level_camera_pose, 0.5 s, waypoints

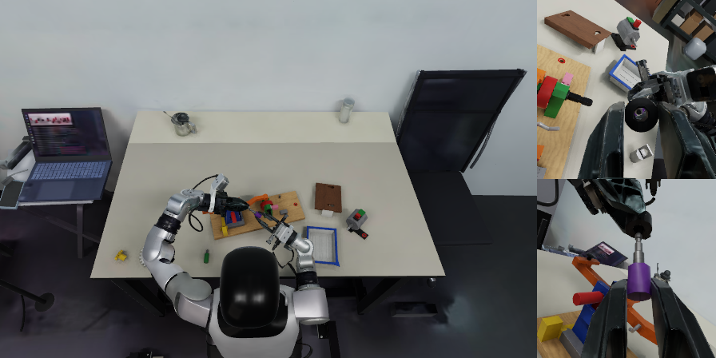R -8 904 485, -83 -25 50, 56 -41 72, 14. L -55 861 498, 95 31 8, 23 -49 -84, 21. Camera 1068, 2 82 57, 100 -2 0
R498726371417475550556459572014 L486715375595531508523451416021

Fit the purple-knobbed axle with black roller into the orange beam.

R498726371417475550556459572000 L488717374596527509522449417000
